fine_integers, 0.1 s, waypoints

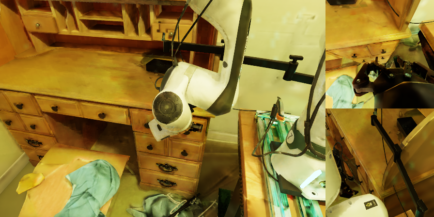R 342 -138 -4, -5 -67 -74, -99 10 -3, 70. Camera 282 418 509, 20 -77 -61, -97 -25 0
34161,-13822,-383,16848,-18949,6809,6998

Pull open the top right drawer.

34592,-14389,-1813,16793,-18802,7195,6290
